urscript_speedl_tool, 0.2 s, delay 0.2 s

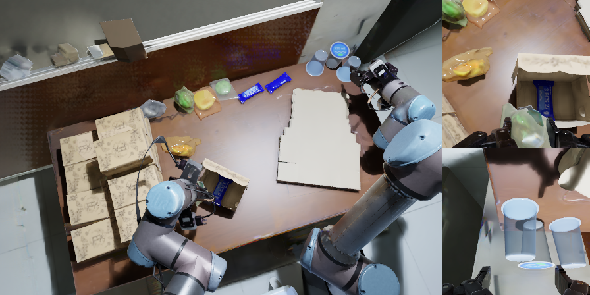R 502 1023 628, -26 50 83, -95 0 -30, 79. L -75 988 175, 15 96 25, 90 -3 -43, 45. Camera 1146, 0 95 30, 100 0 0

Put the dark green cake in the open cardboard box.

speedl(in_tool([0.000, 0.000, 0.000, 0.00, 0.00, 0.00]), a=5) # right
rq_move(24) # right
speedl(in_tool([0.025, 0.009, 0.054, -0.01, 0.00, 0.00]), a=5) # left
rq_move(125) # left
